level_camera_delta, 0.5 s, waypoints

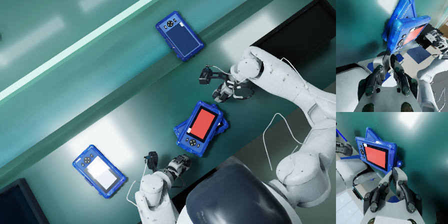R 197 1358 236, -39 82 -41, 31 54 78, 0. L 71 1361 2, 54 70 47, 15 -63 76, 0. Camera 1445, 0 99 14, 100 0 0

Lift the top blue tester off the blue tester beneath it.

R487536488499500500500 L500534521500500500500
